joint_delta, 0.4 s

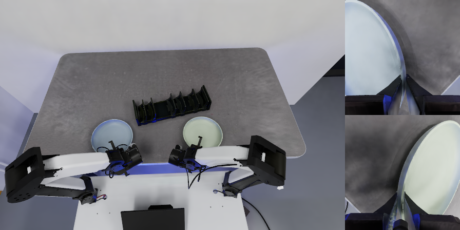R joints 68 81 34 -44 40 2, 175 -178 24, 56 -27 -78, 71 -33 62, 5. L joints -63 77 29 -40 -39 3, 172 193 24, 55 25 -79, -72 -33 -61, 4. Camera -123 -50 870, 51 -2 -86, -5 -100 0

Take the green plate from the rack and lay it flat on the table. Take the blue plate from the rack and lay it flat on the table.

R500500500500500500495 L500501501492492496496
